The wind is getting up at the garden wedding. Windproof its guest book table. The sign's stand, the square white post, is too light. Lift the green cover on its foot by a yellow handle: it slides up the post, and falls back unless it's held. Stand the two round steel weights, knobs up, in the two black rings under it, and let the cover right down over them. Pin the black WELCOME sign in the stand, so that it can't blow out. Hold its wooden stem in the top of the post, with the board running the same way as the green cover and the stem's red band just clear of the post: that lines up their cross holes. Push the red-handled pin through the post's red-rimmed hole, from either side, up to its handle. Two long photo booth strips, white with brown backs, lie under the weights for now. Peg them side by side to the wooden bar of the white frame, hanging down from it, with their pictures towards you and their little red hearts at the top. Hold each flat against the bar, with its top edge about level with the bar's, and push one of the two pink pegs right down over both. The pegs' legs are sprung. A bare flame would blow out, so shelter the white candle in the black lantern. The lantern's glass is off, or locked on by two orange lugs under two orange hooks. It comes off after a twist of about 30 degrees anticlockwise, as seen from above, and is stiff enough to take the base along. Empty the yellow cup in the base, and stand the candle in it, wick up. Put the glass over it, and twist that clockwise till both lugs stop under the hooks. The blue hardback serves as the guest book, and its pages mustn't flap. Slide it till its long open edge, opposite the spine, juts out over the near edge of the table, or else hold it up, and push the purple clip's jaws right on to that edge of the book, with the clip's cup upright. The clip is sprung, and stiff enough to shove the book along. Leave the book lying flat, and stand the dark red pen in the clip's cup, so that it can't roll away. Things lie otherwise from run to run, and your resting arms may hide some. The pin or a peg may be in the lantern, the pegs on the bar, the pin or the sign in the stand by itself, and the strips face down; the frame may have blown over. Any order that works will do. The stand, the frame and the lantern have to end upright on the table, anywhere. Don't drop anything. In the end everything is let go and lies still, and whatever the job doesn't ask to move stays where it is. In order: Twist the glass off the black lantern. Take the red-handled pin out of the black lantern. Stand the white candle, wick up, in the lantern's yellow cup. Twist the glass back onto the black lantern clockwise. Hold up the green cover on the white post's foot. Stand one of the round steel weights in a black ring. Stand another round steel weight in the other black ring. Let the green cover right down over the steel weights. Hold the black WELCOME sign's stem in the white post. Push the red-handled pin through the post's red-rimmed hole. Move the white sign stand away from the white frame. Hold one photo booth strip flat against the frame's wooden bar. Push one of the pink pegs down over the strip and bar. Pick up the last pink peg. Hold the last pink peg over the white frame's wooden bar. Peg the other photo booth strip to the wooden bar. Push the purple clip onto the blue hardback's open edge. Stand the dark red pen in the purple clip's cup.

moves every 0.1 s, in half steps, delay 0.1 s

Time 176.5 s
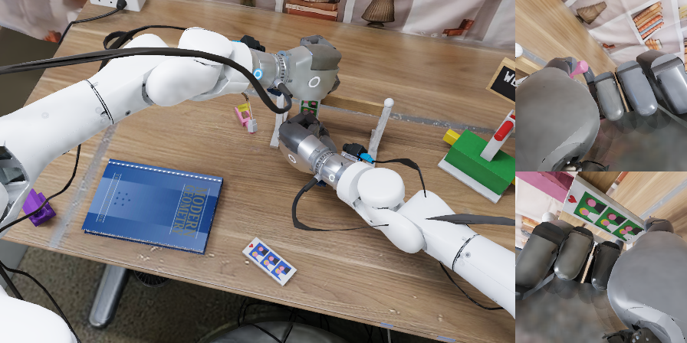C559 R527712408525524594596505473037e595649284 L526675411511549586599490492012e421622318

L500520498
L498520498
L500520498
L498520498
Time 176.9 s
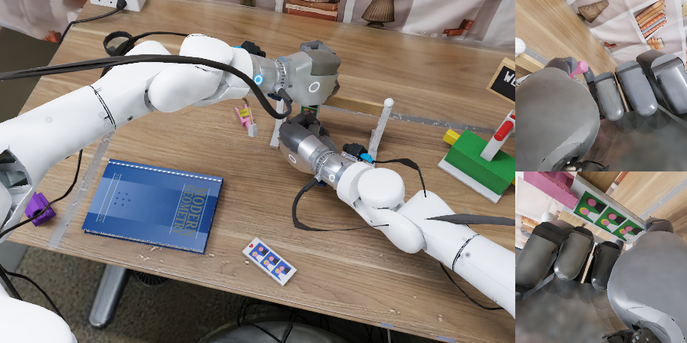C559 R527712408525524594596504473037e595649284 L527678411512549586599490492012e422624318

L498520498
L497524496
L497526496
L497524496
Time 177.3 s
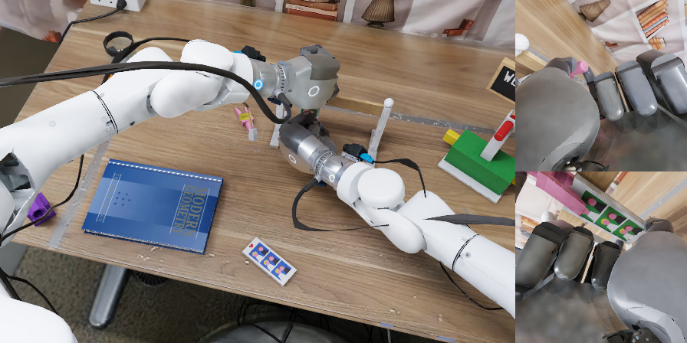C559 R527712408525524594596504473037e595649284 L527680411512549586599490492012e422625318

L498522498
L498522498
L497520496
L500512498
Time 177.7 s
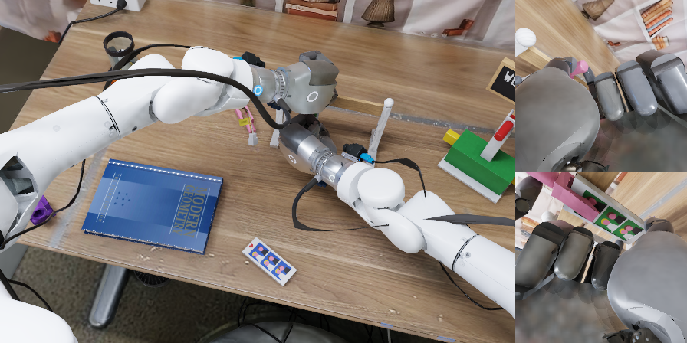C559 R527712408525524594596504473037e595649284 L526684411512549586599490492012e423626317

L500508498
L498506498
L498506498
L498506498
L498506498
L498506498
L498506498
L498504498
R500500500500500500518 L500504498498500502532
R500500500502500500518 L500504498498500502532
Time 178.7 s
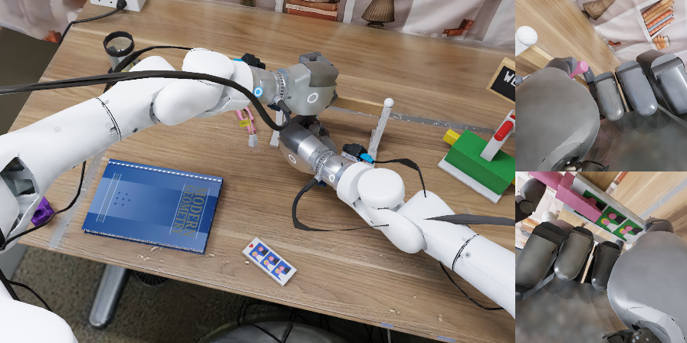C559 R527712408525524594596504473037e595649284 L527684411512549586599490492015e423626317

R500500500500500500515 L500504498500500500521
R504504497 L503490504
R504504497 L500492502
R504502499 L500492502
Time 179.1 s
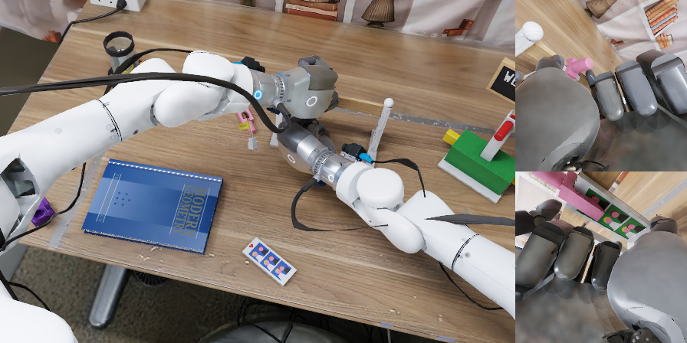C559 R527711408525524594596505473049e595649284 L526686411511550586599491492038e423626317

R504502501 L502494502
R498494480 L499484484
R491486459 L495472464
R483486448496500511500 L491472459489498498500
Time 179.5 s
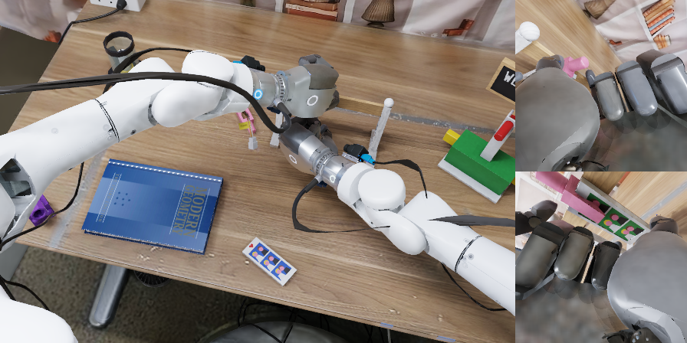C559 R528710406526524594596504472049e597649282 L526683409511550586599491493039e422626317

R481490447490502522500 L490480461477496497500
R496492450488504529500 L492484483485498499500
R505494454486506531500 L496486501
R511500455485506534500 L485510499485496499500
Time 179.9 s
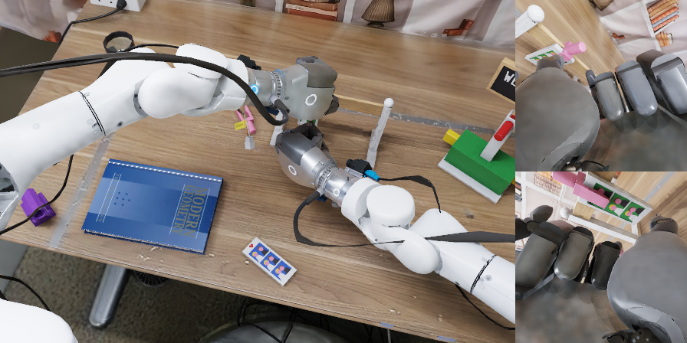C559 R526708396523534591594518470049e604651276 L525680403510558581599489495039e418623316

R511500453485506534500 L471526496471490496500
R513496454486506533500 L461532508469488496500
R511490455486506533500 L462534512471488498500
R508478462486506533500 L464538512475488499500
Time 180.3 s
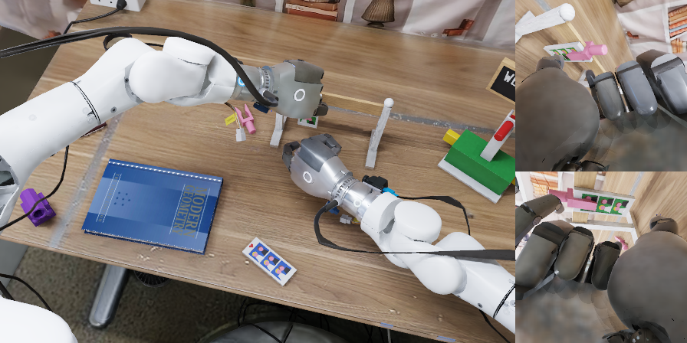C559 R528708388517549586586536463049e610652268 L519686402507573568599486504039e419622317

R506466468486506531500 L464538512477488499500
R514462481486506533500 L461538510480488500500
R524464489486506533500 L459536510482486502500
R539474500486508531500 L459532510486486503500
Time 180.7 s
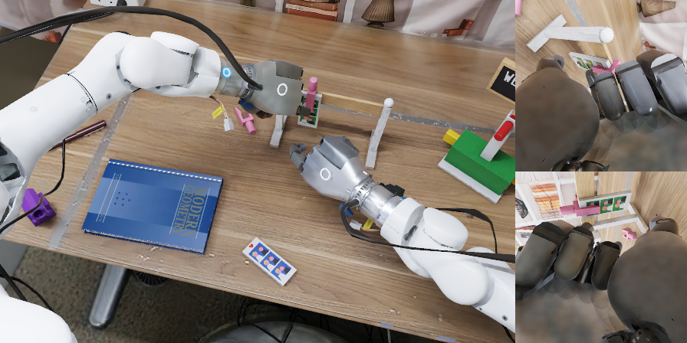C559 R531702382507561579573551454049e615652261 L511693404502582556598487514039e421622318

R542480506486508531500 L456530513488488502500
R527492505491504518500 L452526514490488502500
R513500501 L450520516493488504500
L453522522495488503500
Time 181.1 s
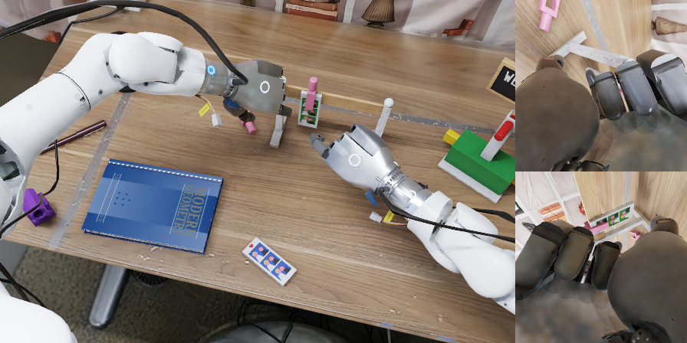C559 R537698383500567574562558447049e618650258 L502699406496587550597490524039e422623319

L457524527496486503500
L477534527500486502500
L495544527500488502500
L504552518500490502500
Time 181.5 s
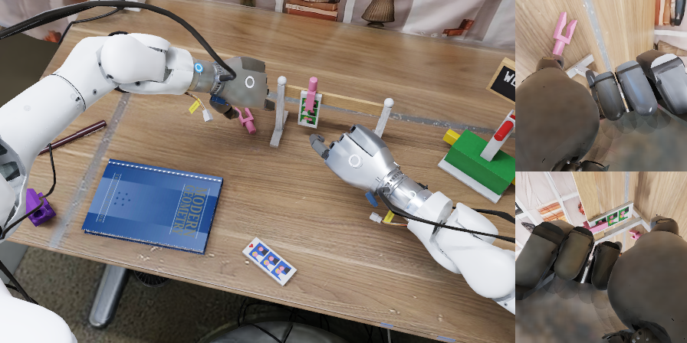C559 R537699383499567574562558447049e618650258 L496704412490587548594492533039e423624319

L503544514500492502500
L502538508500494502500
L501524504
L500520502
